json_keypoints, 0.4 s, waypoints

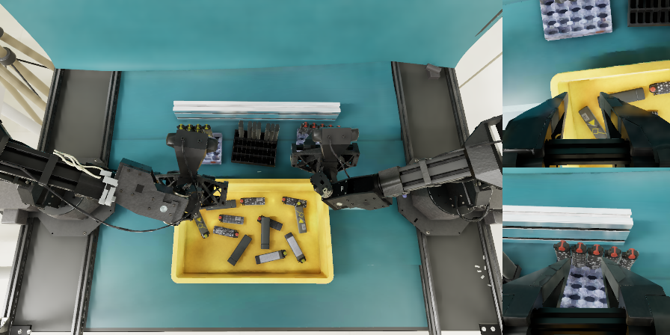R 141 -158 99, 87 -2 -48, 0 -100 4, 31. L 9 145 136, 43 3 -90, -12 -99 -9, 31. Camera -158 24 806, 29 -1 -96, 0 -100 1
{"right": {"points": [35.6, -155.0, 156.6, 140.7, -132.2, 97.6, 140.5, -182.8, 99.4]}, "left": {"points": [-42.4, 141.2, 244.0, 6.0, 119.3, 133.4, 12.0, 170.2, 137.9]}}

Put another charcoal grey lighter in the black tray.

{"right": {"points": [-90.8, -221.4, 235.5, -18.7, -172.5, 149.0, -2.8, -221.9, 149.9]}, "left": {"points": [-84.6, 32.7, 212.6, -90.0, 19.3, 90.6, -71.1, 68.0, 95.7]}}
